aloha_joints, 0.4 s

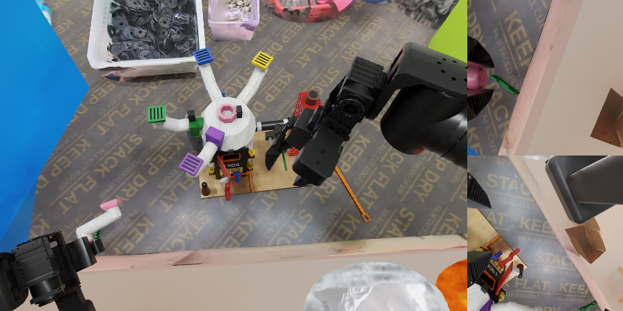R joints -110 -50 100 -104 -26 -11 81, 403 -97 251, -15 31 -94, 48 85 20, 51. L joints 72 78 62 -148 -35 -15 -77, 281 312 100, 30 10 -95, -40 92 -3, 25. Camera 146 3 873, 42 0 -91, 0 -100 0
[1.262, 1.364, 1.090, -2.588, -0.618, -0.270, -1.341, 0.27, -1.924, -0.867, 1.747, -1.811, -0.451, -0.195, 1.411, 0.54]

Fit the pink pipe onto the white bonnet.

[1.234, 1.426, 1.126, -2.587, -0.689, -0.509, -1.275, 0.00, -1.924, -0.867, 1.747, -1.811, -0.451, -0.195, 1.411, 0.54]
